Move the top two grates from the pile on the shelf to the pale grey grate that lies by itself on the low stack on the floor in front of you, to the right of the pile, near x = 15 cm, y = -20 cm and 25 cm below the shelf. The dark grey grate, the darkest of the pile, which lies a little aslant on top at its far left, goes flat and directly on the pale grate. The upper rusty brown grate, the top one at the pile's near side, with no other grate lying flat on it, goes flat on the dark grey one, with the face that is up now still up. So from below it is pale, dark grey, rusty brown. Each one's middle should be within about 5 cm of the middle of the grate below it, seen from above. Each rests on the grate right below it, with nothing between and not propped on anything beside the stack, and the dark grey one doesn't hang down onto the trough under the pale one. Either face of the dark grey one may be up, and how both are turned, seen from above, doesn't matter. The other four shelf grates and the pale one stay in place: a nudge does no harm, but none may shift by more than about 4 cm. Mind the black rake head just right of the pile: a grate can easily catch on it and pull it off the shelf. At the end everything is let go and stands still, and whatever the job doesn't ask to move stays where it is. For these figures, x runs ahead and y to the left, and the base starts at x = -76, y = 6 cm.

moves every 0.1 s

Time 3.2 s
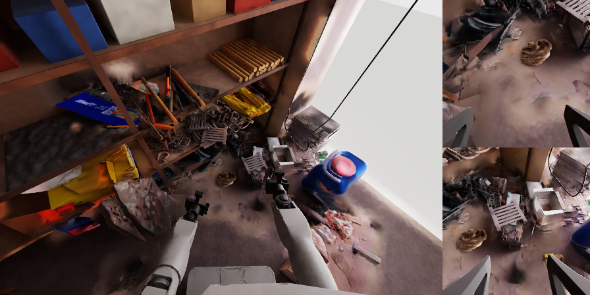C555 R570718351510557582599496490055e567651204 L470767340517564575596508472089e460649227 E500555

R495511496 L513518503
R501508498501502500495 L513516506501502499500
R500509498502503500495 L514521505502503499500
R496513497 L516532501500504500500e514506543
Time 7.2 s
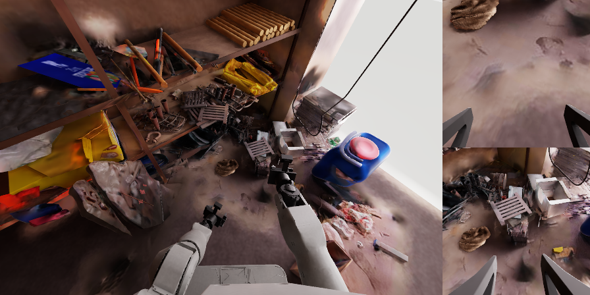C555 R567675347513554583599500485043e574646194 L500774327538565566586501449089e476639246 E500555

R499496500 L508514501500502500500
R500496501 L512521501501503499500
L512524500501503499500
L510522500
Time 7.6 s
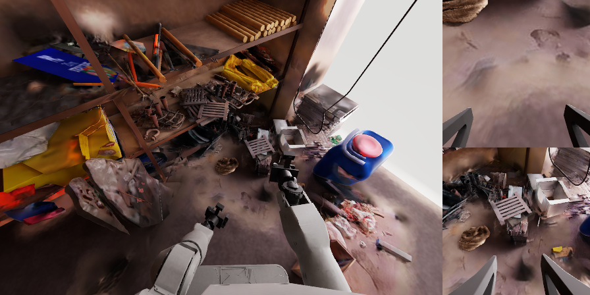C555 R567673348513554583599499485043e574652196 L503781327540565565585500447089e477645248 E500555

L510520501501502499500
L509517501
R500496500e506518503 L509515501501502499500
R500497500e507515503 L508512501
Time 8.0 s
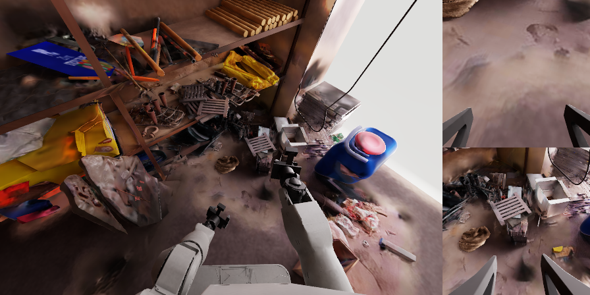C555 R570667348513554583599500484043e577652197 L508780326541565564584500446089e481645248 E500555

R500497500 L506508501
R501498499 L504501502
R500497499 L503495503
R500497500 L502494504e481518461
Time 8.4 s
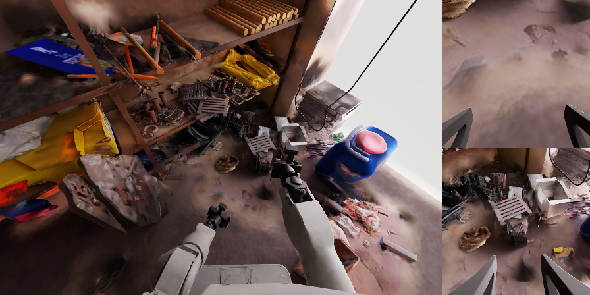C555 R563664353513554583599500484043e570651202 L504777333543564564583500444089e472645249 E500555

R500498500 L501493499e480518459
L494497494
Re509501501 L493499495
Re509501501 L498498501
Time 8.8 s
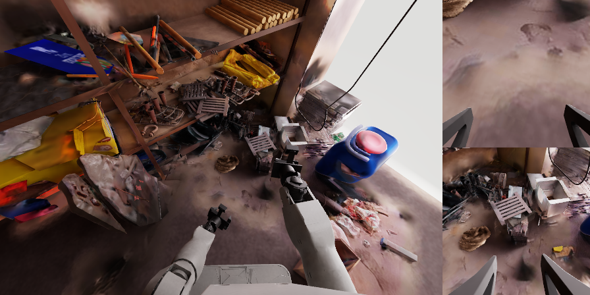C555 R563664353513555583599500484043e571651202 L503776329543565563583499444089e467649237 E500555

L500498504
L501496507
L501497507
L501498506
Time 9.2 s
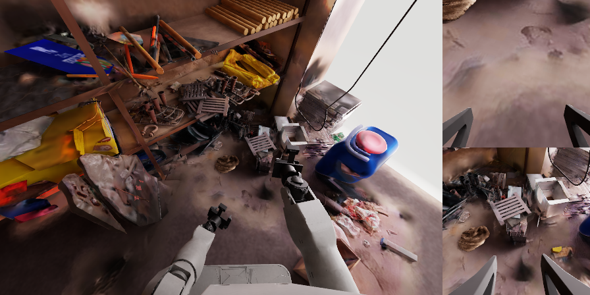C555 R563663353513555583599499484043e573651203 L503775330543564564583499444089e466649237 E500555

L500500503
L500499503
hold
hold
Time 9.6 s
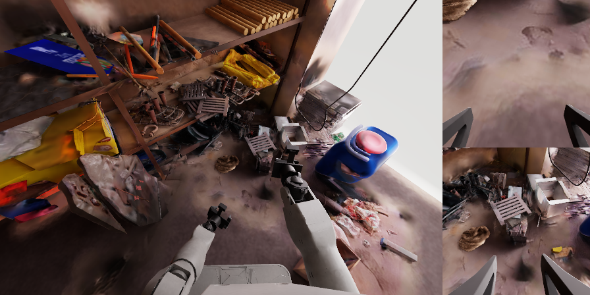C555 R563663353513554583599499484043e573651203 L503775331543564564583500444089e466649237 E500555

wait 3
B505499504
B510499508
B514498512
B518498513
B519497514
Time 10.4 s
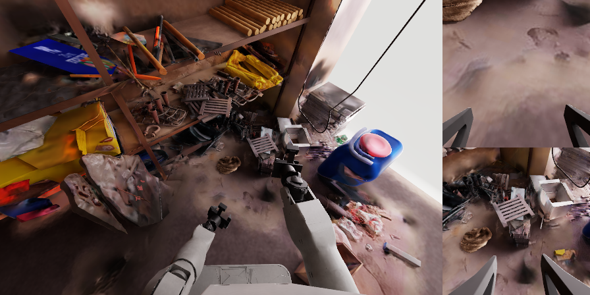C555 R566667347514554583599499484043e575654196 L506778325543564563583500444089e469652231 E500555

B520497515
B520496515
B520496514
B520496514
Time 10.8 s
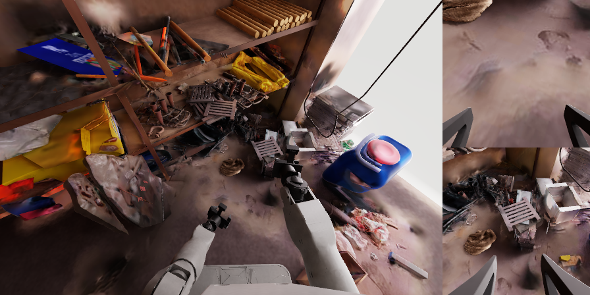C555 R567666343513554583599499485043e578653192 L507778320543564564583500445089e471652226 E500555

B520496514
B520496514
B520496514
B520497514
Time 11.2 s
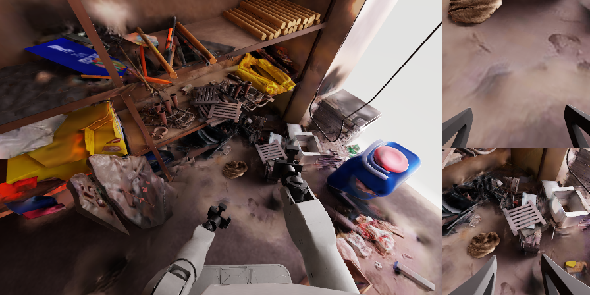C555 R566662348514554583599499483043e574650197 L506774326544564563582500443089e468648233 E500555

B520497514
B519497514
B519496514
B519496514
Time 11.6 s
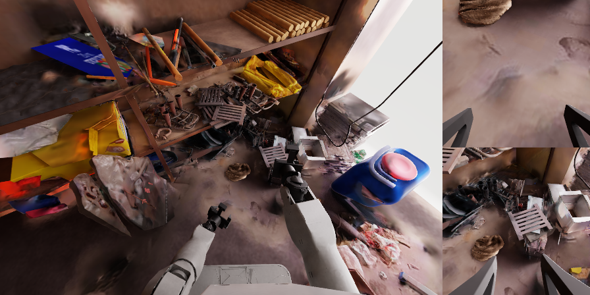C554 R565663349513554583599499486043e576650199 L505774326542564564584500445089e470649232 E500555

B520496514
B520496514
B520496514
B520496514
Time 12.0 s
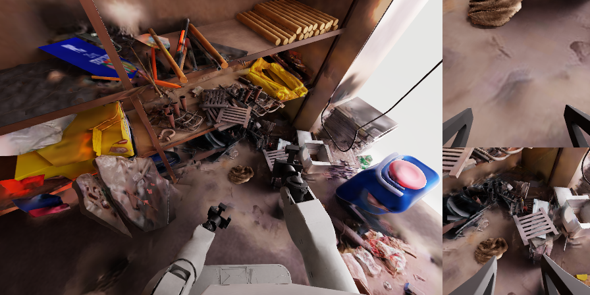C556 R567665347513554583599499485043e577653196 L507777324543564564583500445089e471651230 E500555

B520496514
B520496515
B520496514
B519497514
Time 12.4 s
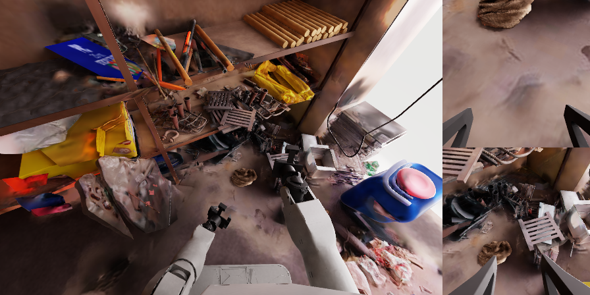C555 R567662350513554583599499485043e577650199 L506774327543564564583500445089e471648233 E500555

B519497514
B519497514
B520497514
B520497514
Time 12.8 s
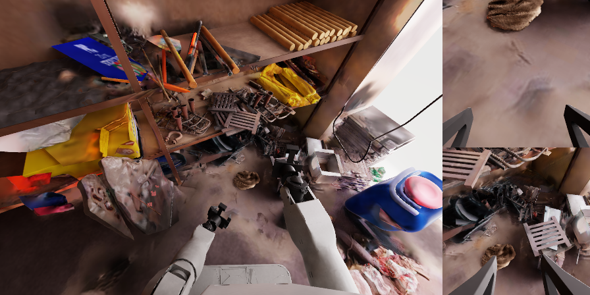C554 R566662350514554583599499484043e575649199 L506774327543564564583500444089e469648233 E500555

B520497514
B520498514
B520498514
B520499514
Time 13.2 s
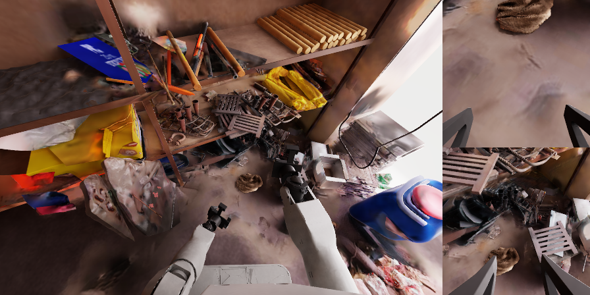C555 R569663350513554583599499485043e579650199 L509775327543564564583500445089e473649233 E500555

B520499514
B520499515
B520499515
B520499514
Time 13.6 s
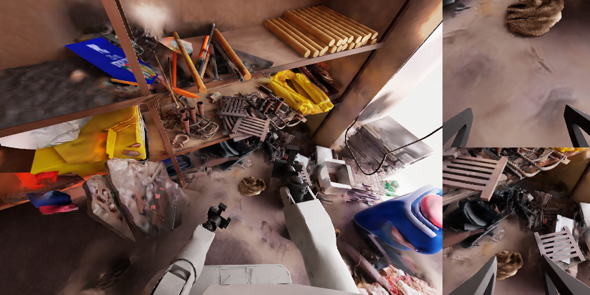C554 R566662351513554583599499486043e578649200 L506774328542564564584500445089e471648233 E500555

B520499514
B520499514
B520499514
B520499514
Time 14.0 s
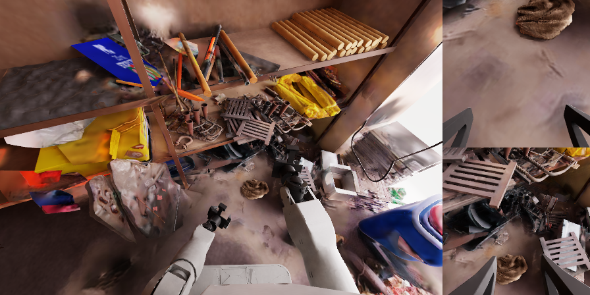C555 R567663349513554583599499485043e577650198 L506774326543564564583500445089e470648232 E500555

B520498514
B520498514
B520498514
B521499514
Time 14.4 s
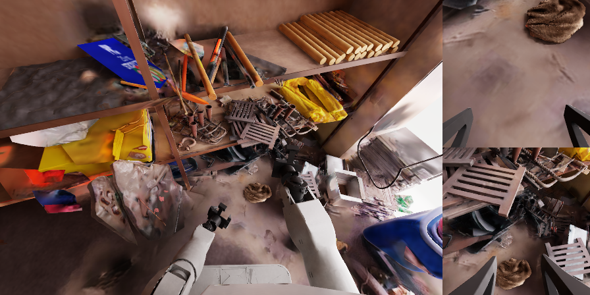C555 R565662350513554583599499485043e576650199 L505774327542564564583500445089e469648233 E500555

B521499514
B521499514
B520499514
B520499514
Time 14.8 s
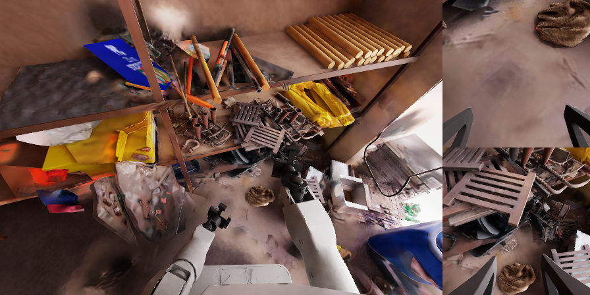C554 R563661352512554583599499486043e575649201 L503773329542564564584500446089e468647234 E500555

B520499514
B520499514
B520499514
B520498514
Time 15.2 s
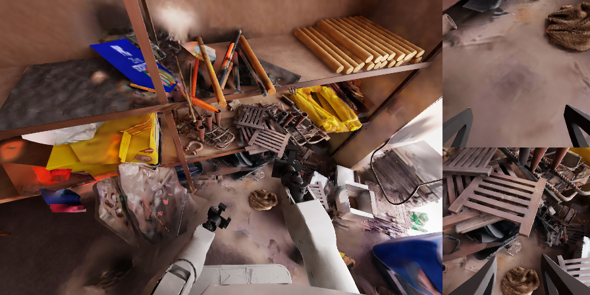C555 R564665350513554583599499485043e575652199 L504777327543564564583500445089e468651233 E500555

B520498514
B521498514
B521499514
B521499514
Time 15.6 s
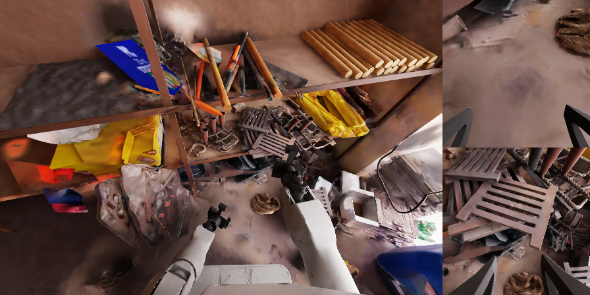C555 R565664350514554583599499484043e575652199 L505776327543564564583500444089e468650234 E500555

B521499514
B520499514
B520498514
B515499510
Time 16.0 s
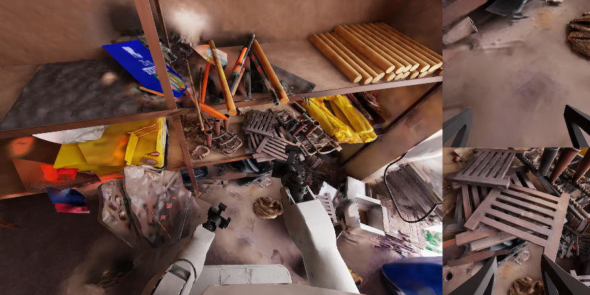C555 R566663349513554583599499486043e577651198 L506775326542564564584500445089e471649231 E500555

B510499506
B506500503
hold
hold
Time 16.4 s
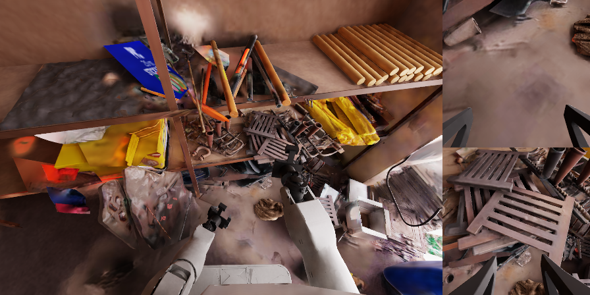C555 R563660352513554583599499485043e573648201 L503772329543564564583500445089e467646235 E500555

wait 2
R499502509499502500500
R498503518498503500500
R494502531496503501500
R493501537495504501500
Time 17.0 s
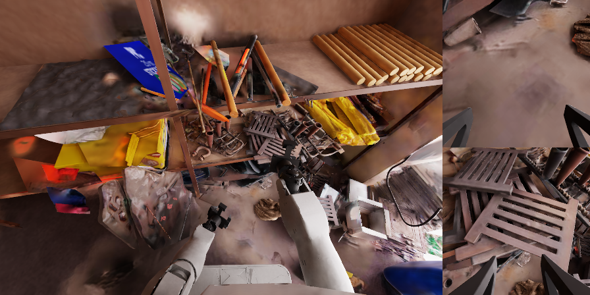C555 R562662359517558580598498481043e569649210 L503772329543564564583500445089e467646235 E500555

R494500534497503502500
R494500534497503502500e493500540
R494504534495504501500e496498543
R497505539494504500500
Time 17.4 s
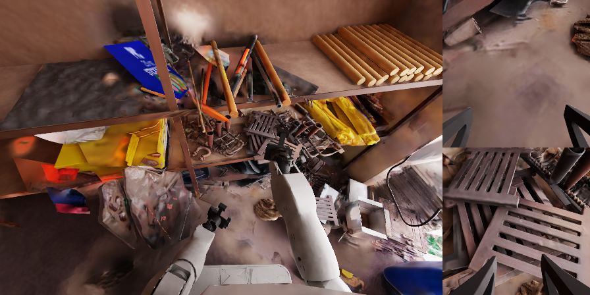C555 R560663372520563575597498476043e564648225 L503772329543564564583500445089e467646235 E500555

R495499542495504500500
R492499541495504501500
R489501540495504502500e488489548
R491502540495504502500e492487548
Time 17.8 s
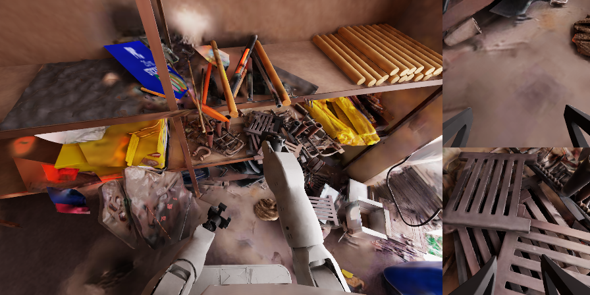C555 R558664384523568569595497470043e558645241 L503772329543564564583500445089e467646235 E500555

R495501541495503501500
R498500541495504500500
R496502540495504501500
R492503540495504501500
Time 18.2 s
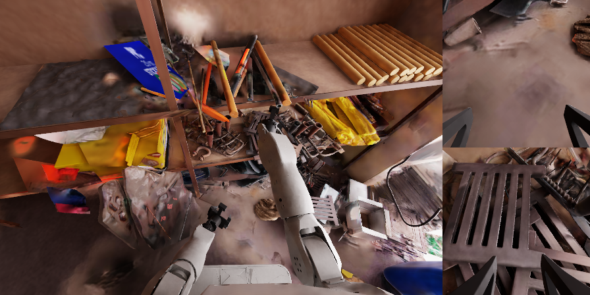C555 R557666401527574561594494465043e554637261 L503772329543564564583500445089e467646235 E500555

R494503540494504501500
R498503540495504501500e497471549
R500502538496504501500e501471546
R503502534496503501500
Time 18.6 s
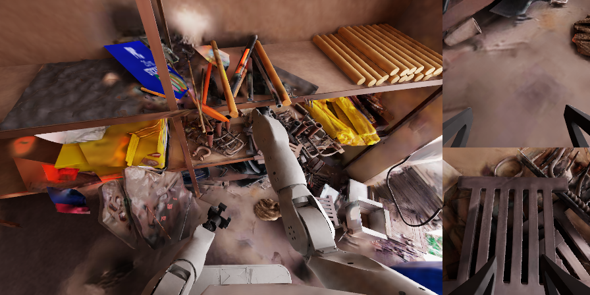C555 R555668413528579555592494462043e551628276 L503772329543564564583500445089e467646235 E500555

R506502522497503500500
R503502518498502500500
R501505515498502500500
R502507513497502500500
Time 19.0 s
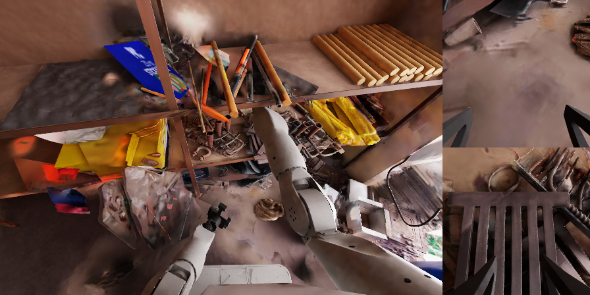C555 R558670421531581550590491458043e551620286 L503772329543564564583500445089e467646235 E500555

R500502512
R498499509
R498503505
R499507501e506499503
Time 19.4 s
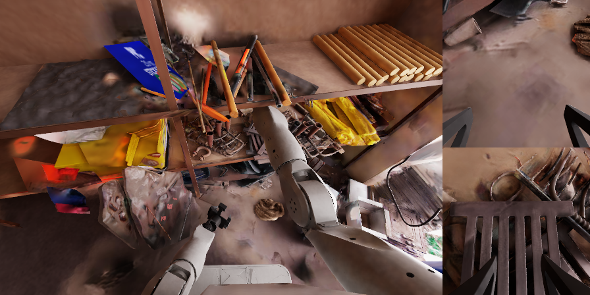C555 R558670425531581550590492457043e551616290 L503772329543564564583500445089e467646235 E500555

R500511499e507500502
R502510500
R507510500
R506505501
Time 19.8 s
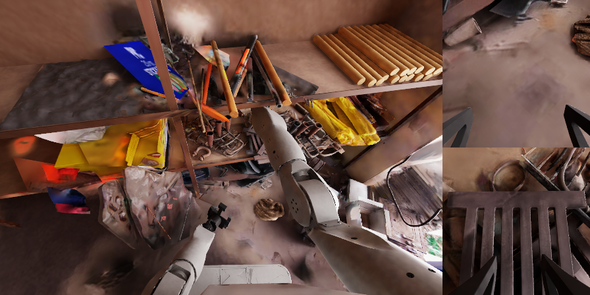C555 R557674424530582549590492458043e552616290 L503772329543564564583500445089e467646235 E500555

R502501501
R501499502
R501499502
hold
hold
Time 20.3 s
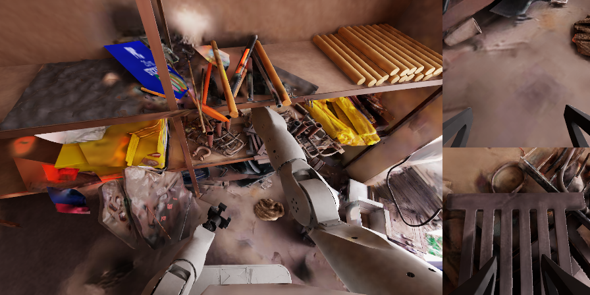C555 R557674424530582549590492457043e552616291 L503772329543564564583500445089e467646235 E500555

hold
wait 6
R500505499
R499508499
R499510499
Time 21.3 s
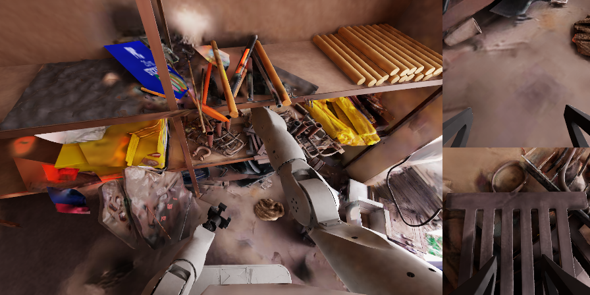C555 R557676424531581549590492457043e552615291 L503772329543564564583500445089e467646235 E500555

R499510499
R500508499
R500507500
R500506500
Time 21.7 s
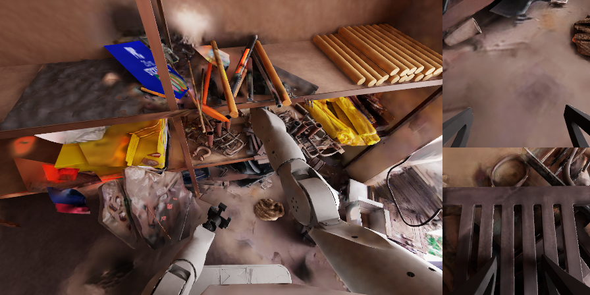C555 R557678424530581549590492457043e552615291 L503772329543564564583500445089e467646235 E500555

R501503499
R501501500
hold
R501502499
hold
hold
R500502499
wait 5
R500504500
R499506499
R500506499499500500495
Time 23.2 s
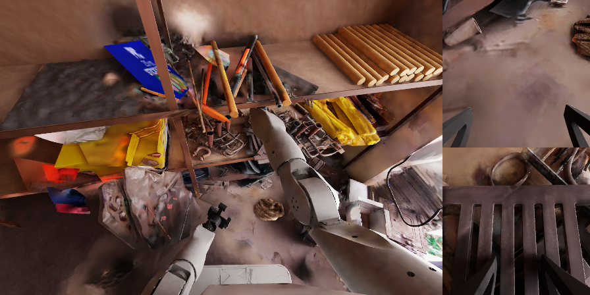C555 R557679424530581549590492457042e552615291 L503772329543564564583500445089e467646235 E500555

R501507499499500500495
R500506499
hold
R500501501500501500461
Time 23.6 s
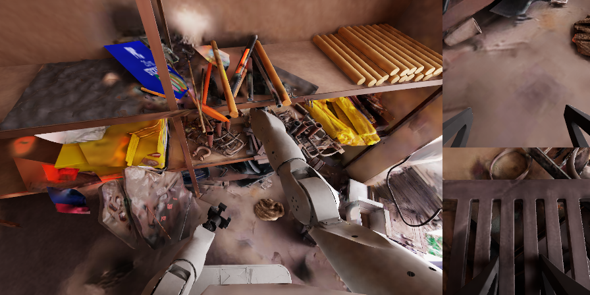C555 R557681423530582549590492458038e552615291 L503772329543564564583500445089e467646235 E500555

R500501501500501500461
R500500500500500500464e503502500
R500500500501500500464e504503499
R502501500500500500464
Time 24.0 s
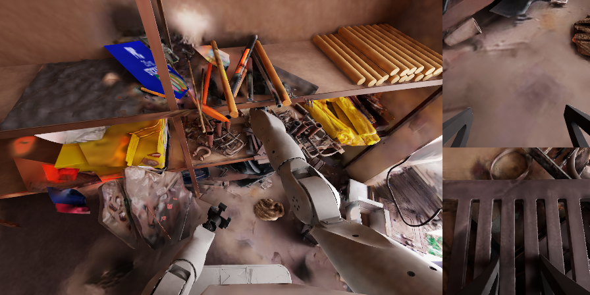C555 R556681423530582549590492458036e553615292 L503772329543564564583500445089e467646235 E500555

R501492500
R500483500
R499474498
R498465499
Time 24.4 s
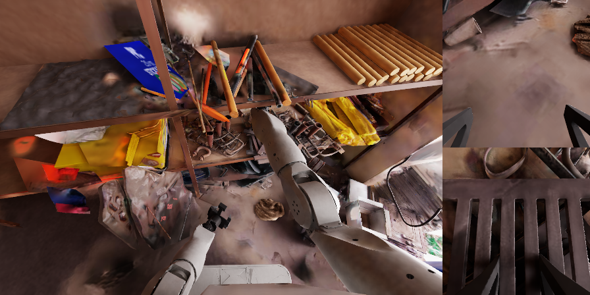C555 R557681419530585544590490458036e553618288 L503772329543564564583500445089e467646235 E500555

R492463492506500500490
R488462485509500500490
R487469489508500501490
R484479483506500502490
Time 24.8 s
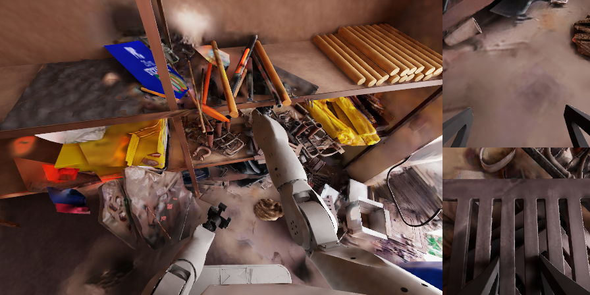C555 R556676411530583547590492457036e552627277 L503772329543564564583500445089e467646235 E500555

R483479479506499502490
R485474475507500500490
R490474473507500501490
R494475472507500501490
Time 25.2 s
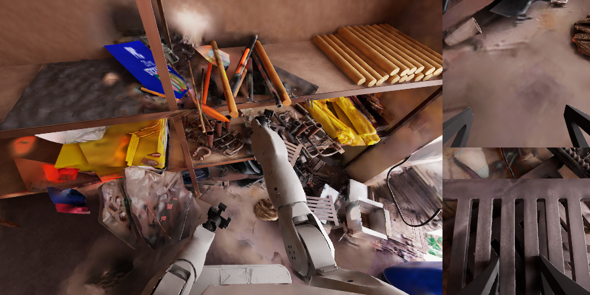C555 R553674399528582549590494457036e551635265 L503772329543564564583500445089e467646235 E500555

R497475472507500501490
R506476473506501501490
R512476475505502501490
R516476477505502500490
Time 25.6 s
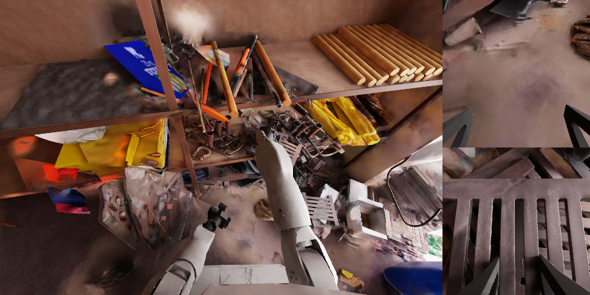C555 R556672384527582551590497456036e551642250 L503772329543564564583500445089e467646235 E500555

R519476480505502499490
R517477485505501500490e499506482
R514478490504501500490e496504487
R510478494504501500490
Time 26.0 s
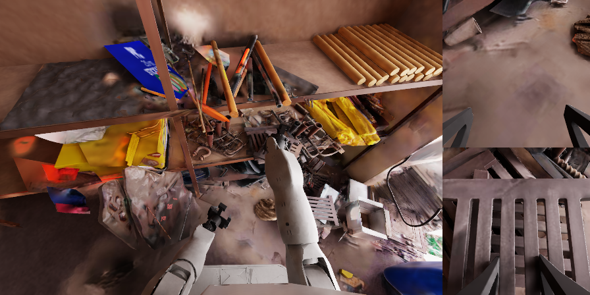C555 R565671375530581550588496453036e552644241 L503772329543564564583500445089e467646235 E500555

R501477499505500500490
R499478502505499501490
R502478502505500500490
R503479502505500500490
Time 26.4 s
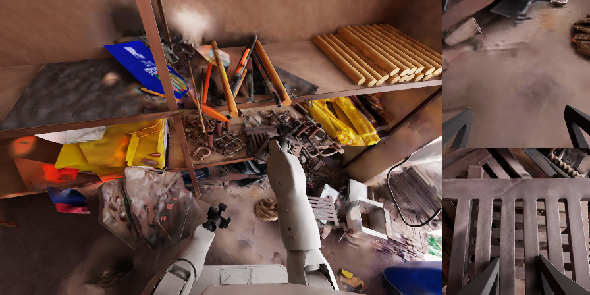C555 R566671372529581550589497454036e552645238 L503772329543564564583500445089e467646235 E500555

R503479503505500500490
R503480503505500500490e496500500
R503479503504500500490e494500500
R502479503504501500490
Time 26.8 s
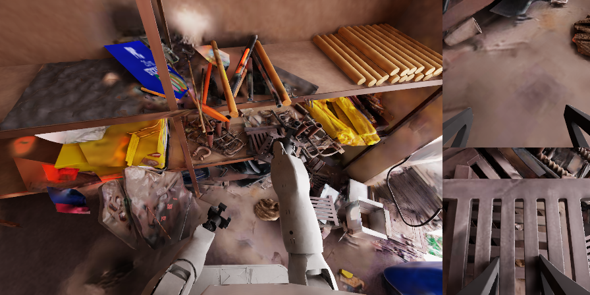C555 R570670370530581550588496453036e552646237 L503772329543564564583500445089e467646235 E500555

R497479506505500500490
R494479509505500500490
R495480509505500500490
R496480509505500500490
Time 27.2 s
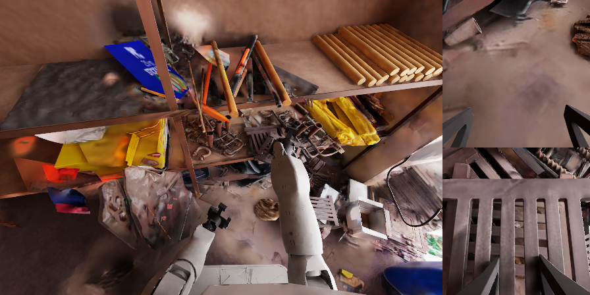C555 R570670369530581550588496453036e551646236 L503772329543564564583500445089e467646235 E500555

R496480510505500500490
R496480510505500500490
R497483508504500500490
R499488506
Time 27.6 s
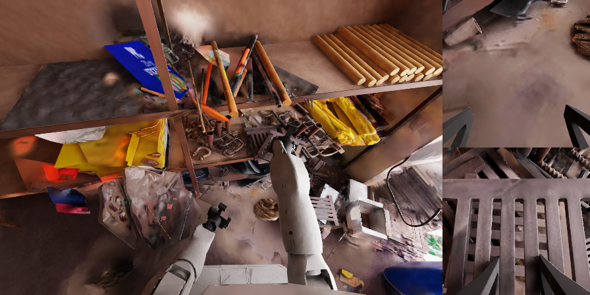C555 R569666371530580553588498453036e551645237 L503772329543564564583500445089e467646235 E500555

R500494504
hold
hold
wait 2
R507502494
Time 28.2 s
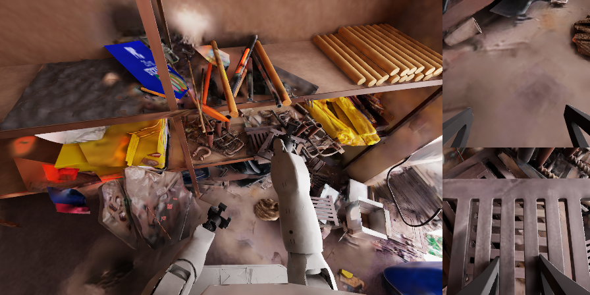C555 R569665372530579553588499453036e552646237 L503772329543564564583500445089e467646235 E500555

R514503488500498500490
R524504480
R534507474499497499490
R535508475499498498490
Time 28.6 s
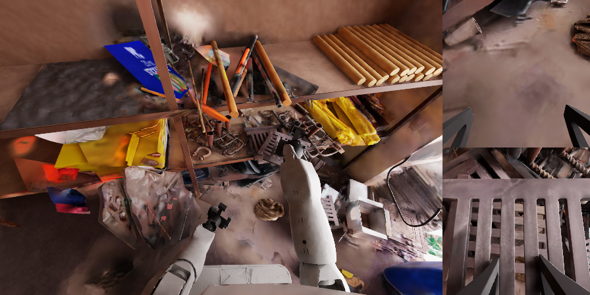C555 R575665366526579555590501456036e561647231 L503772329543564564583500445089e467646235 E500555

R536507475499497498490
R534506474499497499490
R530505474499496500490
R524505481
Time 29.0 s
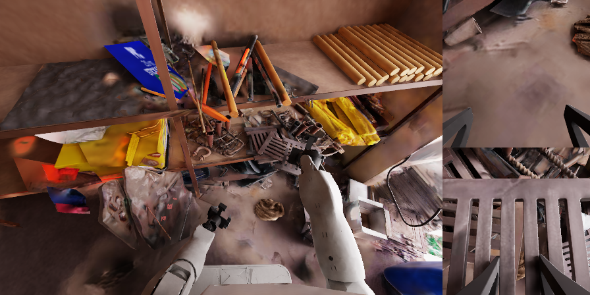C555 R586667358524580556592500460036e577648222 L503772329543564564583500445089e467646235 E500555

R528505480499499498490
R530504478500497499490
R531504474500496500490
R529506479
